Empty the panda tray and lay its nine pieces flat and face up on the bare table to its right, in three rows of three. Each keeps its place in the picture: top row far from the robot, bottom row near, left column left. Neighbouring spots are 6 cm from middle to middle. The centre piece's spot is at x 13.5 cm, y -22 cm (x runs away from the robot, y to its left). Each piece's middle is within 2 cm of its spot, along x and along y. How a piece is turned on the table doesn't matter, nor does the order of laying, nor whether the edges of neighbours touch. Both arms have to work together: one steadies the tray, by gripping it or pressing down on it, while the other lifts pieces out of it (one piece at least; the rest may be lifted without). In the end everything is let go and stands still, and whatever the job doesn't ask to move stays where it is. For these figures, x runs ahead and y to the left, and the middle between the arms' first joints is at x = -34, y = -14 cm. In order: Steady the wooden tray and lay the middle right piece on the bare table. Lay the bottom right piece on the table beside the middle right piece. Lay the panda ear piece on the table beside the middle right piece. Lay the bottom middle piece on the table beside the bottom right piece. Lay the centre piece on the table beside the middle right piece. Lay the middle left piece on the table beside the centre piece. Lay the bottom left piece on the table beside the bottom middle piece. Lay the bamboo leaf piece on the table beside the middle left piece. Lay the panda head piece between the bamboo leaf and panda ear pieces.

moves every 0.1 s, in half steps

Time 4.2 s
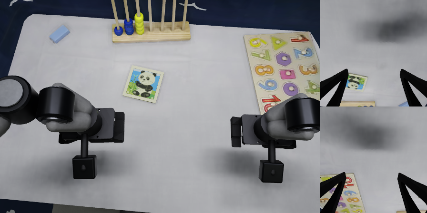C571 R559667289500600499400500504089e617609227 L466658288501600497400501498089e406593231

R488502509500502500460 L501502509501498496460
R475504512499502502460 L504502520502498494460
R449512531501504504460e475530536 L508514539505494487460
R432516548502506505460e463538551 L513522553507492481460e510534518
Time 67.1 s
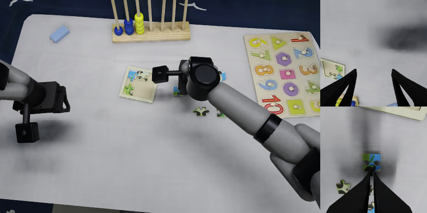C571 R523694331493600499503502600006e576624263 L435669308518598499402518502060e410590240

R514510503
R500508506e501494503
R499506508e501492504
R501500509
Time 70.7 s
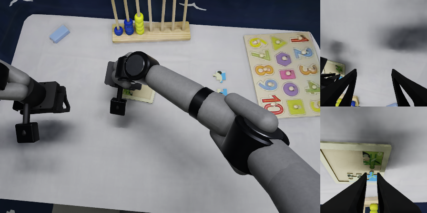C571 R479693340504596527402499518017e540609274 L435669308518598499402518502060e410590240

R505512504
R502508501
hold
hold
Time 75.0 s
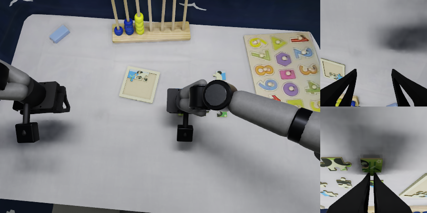C571 R519695323500596527400499504006e585604265 L435669308518598499402518502060e410590240

R496496499
R496496501
R496496499
R496496499
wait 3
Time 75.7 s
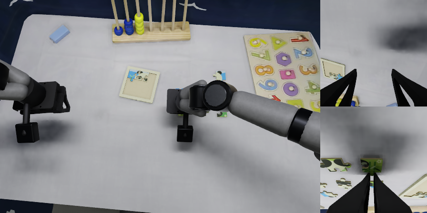C571 R519695323500596527400499504006e584604265 L435669308518598499402518502060e410590240

R500498500500498500514
R501500503500498500513
R502500501500500500509
hold
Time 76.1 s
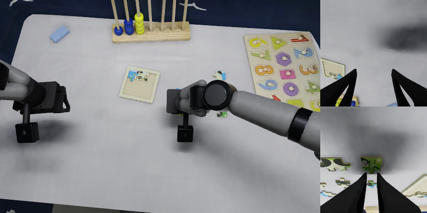C571 R519695323500596527400499502017e584604265 L435669308518598499402518502060e410590240

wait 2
R500496500
R500490500
R492480506
R480476508500502500500
R453478526500508500500
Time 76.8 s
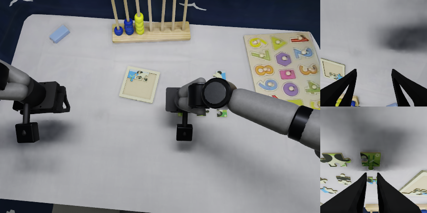C571 R517693323501596527400500503017e582604266 L435669308518598499402518502060e410590240

R420478542501514503500
R382484558502518505500
R367496560501518504500
R362502556499518504500
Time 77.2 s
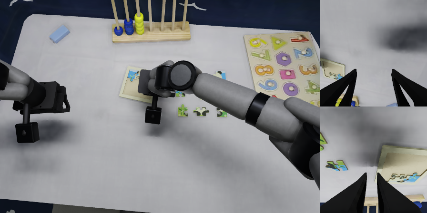C571 R498691336503596528401499515017e564608272 L435669308518598499402518502060e410590240

R365498554501518504500e349528515
R393498539501514504500e373514505
R417504520497508503500
R453510507
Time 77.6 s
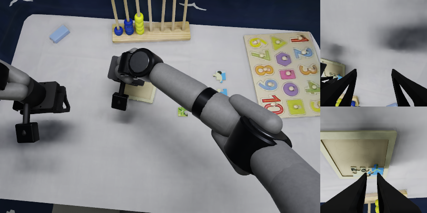C571 R481691344506596528403499524017e541610274 L435669308518598499402518502060e410590240

R478510503
R491512497
R497514497
R494508498
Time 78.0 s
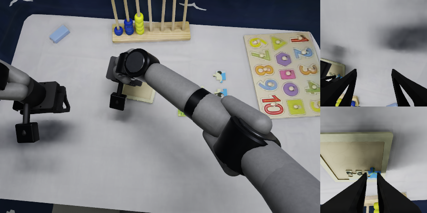C571 R480693344506596528403499524017e537610273 L435669308518598499402518502060e410590240

R494504498
R494500498
R496500499
hold
R499504497499498502500
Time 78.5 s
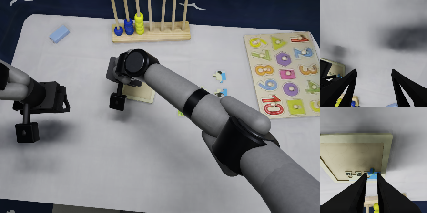C571 R479694344505596528403498524017e537610273 L435669308518598499402518502060e410590240

R497504497
R501508498
R501510498
R500510500
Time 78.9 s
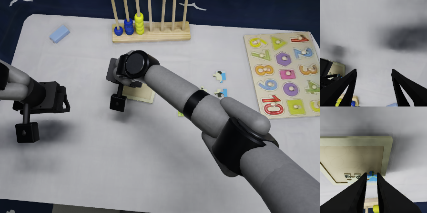C571 R479695344505596528403498524017e537610273 L435669308518598499402518502060e410590240

R498510499
R496504499
R497502497
hold
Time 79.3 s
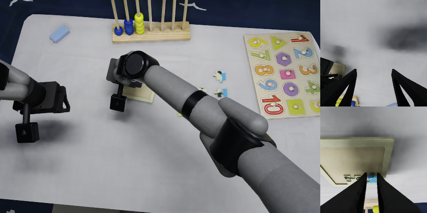C571 R479695344505596528403498524017e536610273 L435669308518598499402518502060e410590240

R499504497
R499504497
hold
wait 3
R500500500500498500488
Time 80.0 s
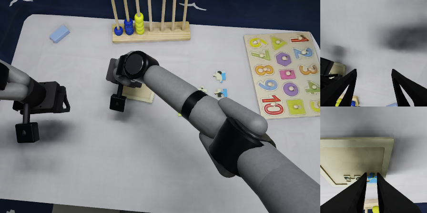C571 R479695344504596528403497523014e536610273 L435669308518598499402518502060e410590240

R500498500500498500488
R502500501500500500495
R503498503
R505494504
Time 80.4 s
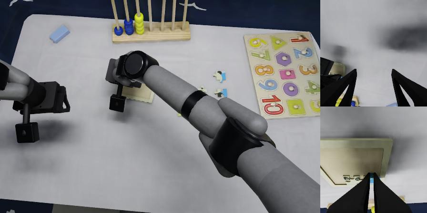C571 R478695344504596528403497523006e536610273 L435669308518598499402518502060e410590240

R509490505
R509480505501500498506
R513474506
R535474508503496497500
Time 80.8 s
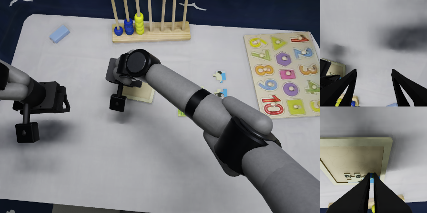C571 R478693343502596527402496521006e540610273 L435669308518598499402518502060e410590240

R560476510503492497500
R611490511502490494500
R642496511502486494500
R657504510501484496500
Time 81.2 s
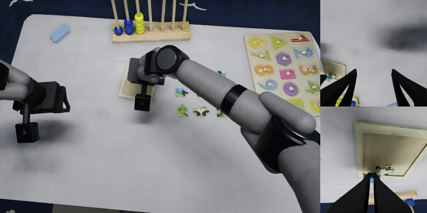C571 R497692343500596527401496511006e557609274 L435669308518598499402518502060e410590240

R653502511501484496500
R618500507501488496500e577488487
R587500507503490497500e553494487
R542504506
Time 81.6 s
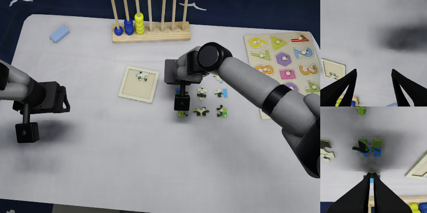C571 R518693344499596527400498503006e570607271 L435669308518598499402518502060e410590240

R518508504
R503508503
R499506504
R498500506
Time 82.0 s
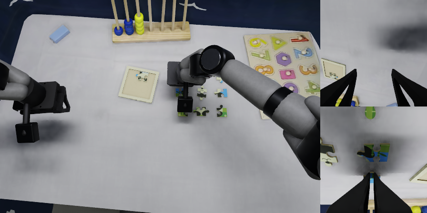C571 R519696344499596527400498502006e571608271 L435669308518598499402518502060e410590240

R498496506
R498492506
R500492506
R500492506
R500494506
R501496504
R499496504
R499496502
hold
